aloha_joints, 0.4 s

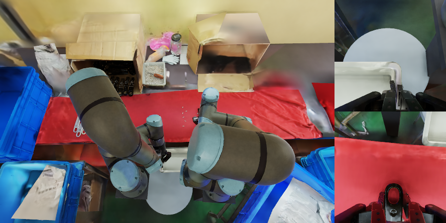R joints 81 -93 144 -142 -94 -17, 335 -158 19, -2 -5 -100, -14 99 -5, 33. L joints 35 -82 162 -159 -118 -56, 106 81 -48, -48 -11 -87, -7 99 -8, 5. Camera -121 35 1002, 48 2 -88, 4 -100 0
[0.603, -1.433, 2.832, -2.780, -2.058, -0.969, 0.06, 1.411, -1.617, 2.518, -2.474, -1.638, -0.297, 0.37]

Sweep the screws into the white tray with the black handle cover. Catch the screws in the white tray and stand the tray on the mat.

[0.608, -1.336, 2.821, -2.866, -2.052, -0.964, 0.00, 1.493, -1.608, 2.507, -2.469, -1.638, -0.215, 0.00]
